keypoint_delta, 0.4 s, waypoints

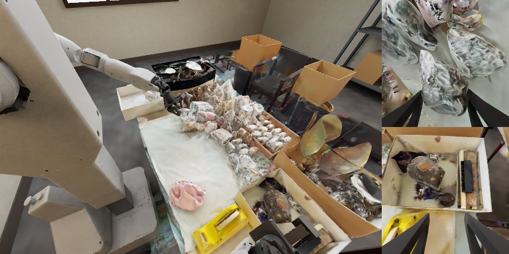R 249 529 69, 59 75 31, 46 0 -89, 49. L -73 640 755, 55 82 -19, -32 -1 -95, 59. Camera 721, 0 72 69, 100 0 0

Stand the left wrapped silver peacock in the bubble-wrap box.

R500500500498500504503500496 L391380508510500515496500503
